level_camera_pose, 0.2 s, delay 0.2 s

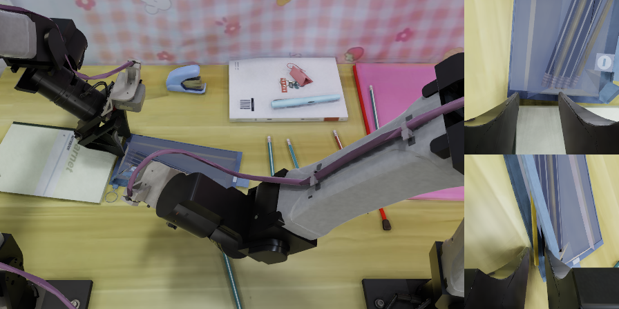R -45 568 308, -45 61 66, 43 -50 75, 17. L -202 566 431, 65 76 -6, -9 0 -100, 42. Camera 590, 0 82 58, 100 0 0
R489642327455561566543450575017 L449642358565576494491500400042

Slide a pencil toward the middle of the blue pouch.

R488635321455561566539447575017 L448647353560579487490492401042
